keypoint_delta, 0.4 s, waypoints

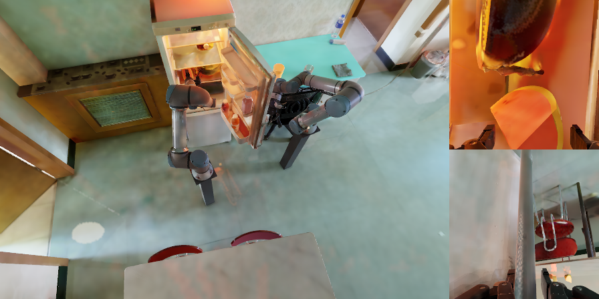R 298 1400 956, -32 50 -80, 93 -1 -38, 33. L -306 1443 1449, -24 42 88, 11 91 -40, 88. Camera 1579, 0 88 47, 100 0 0

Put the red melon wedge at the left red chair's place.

R500500500496500502504500498 L495500522499500499499500500
